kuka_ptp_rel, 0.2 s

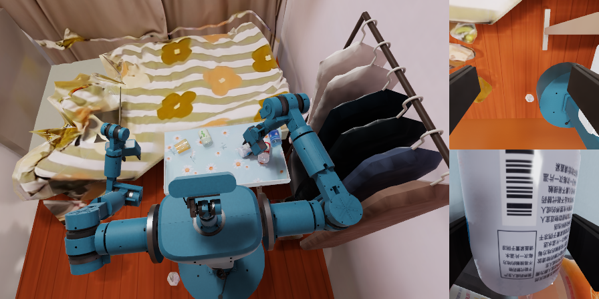R joints 5 104 -74 -76 -17 -8 96, 510 -216 33, 13 26 -96, 89 39 23, 64. L joints -118 -88 107 -109 -13 133 -24, 474 410 130, 4 -1 -100, 0 -100 1, 72. Camera -165 -43 1324, 47 -3 -88, -10 -99 -2

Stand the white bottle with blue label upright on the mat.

R: PTP_REL {A1 -0.04, A2 0.66, A3 -0.54, A4 0.12, A5 0.26, A6 0.06, A7 0.51}
R: GRIP(57.9)
